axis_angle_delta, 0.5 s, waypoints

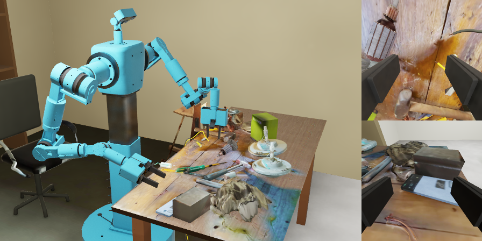R 389 -414 96, 94 2 -33, 1 -100 -3, 72. L 472 151 90, 0 -1 -100, -100 -3 0, 56. Camera 947 -1678 864, -32 88 -34, 94 34 0

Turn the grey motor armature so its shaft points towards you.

right position: 0.0 0.0 0.0
left position: 7.9 -1.6 1.2; rotation: 0.01 -0.02 -1.00 28.3
